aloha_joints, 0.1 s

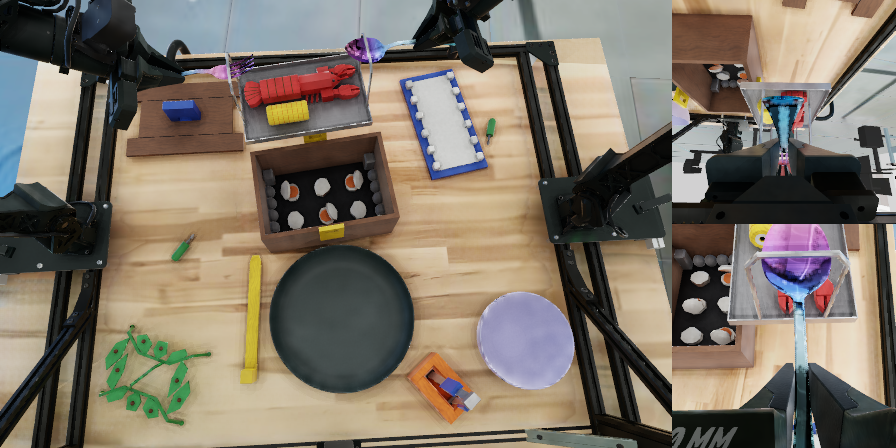R joints -49 91 88 -61 -32 -49, 215 -150 244, -9 63 -77, 99 11 -2, 8. L joints 58 64 60 -46 32 31, 169 207 253, 9 -76 -64, 99 14 -2, 8. Camera -201 -3 748, 27 -1 -96, -5 -100 0
[1.016, 1.116, 1.056, -0.805, 0.564, 0.548, 0.09, -0.852, 1.589, 1.528, -1.066, -0.558, -0.858, 0.09]

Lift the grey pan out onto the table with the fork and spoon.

[1.110, 1.199, 1.062, -0.785, 0.619, 0.653, 0.00, -0.894, 1.675, 1.568, -1.036, -0.575, -0.905, 0.00]
